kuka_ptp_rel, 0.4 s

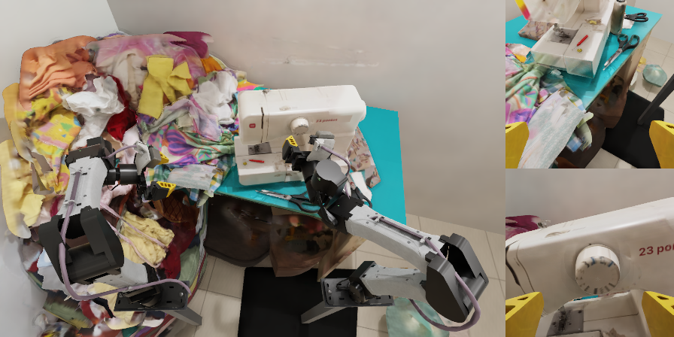R joints 39 69 40 30 34 11, 355 -140 293, 100 10 0, 10 -98 -19, 74. L joints 19 87 70 -71 64 87, 297 258 218, 32 -84 -45, -93 -36 1, 93. Camera -140 27 888, 56 -2 -83, -2 -100 2

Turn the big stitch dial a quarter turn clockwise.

R: PTP_REL {A1 -0.25, A2 -0.13, A3 -0.63, A4 0.82, A5 -0.53, A6 -0.24}
R: GRIP(74.8)
L: GRIP(93.7)
